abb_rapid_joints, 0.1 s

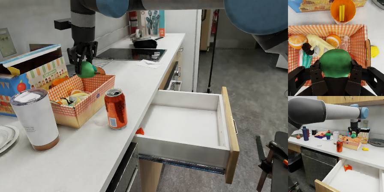R joints -185 -46 47 -103 -86 -16, 851 71 159, 22 5 -97, 19 -98 0, 51. Camera 291 492 381, 51 -72 -47, -83 -55 -5
MoveAbsJ [-185.4,-45.6,46.5,-103.5,-86.1,-15.7], vmax, fine, tool0;
g_MoveTo 50.5;

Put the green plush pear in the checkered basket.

MoveAbsJ [-185.1,-45.2,48.2,-105.4,-86.8,-16.1], vmax, fine, tool0;
g_MoveTo 10.6;
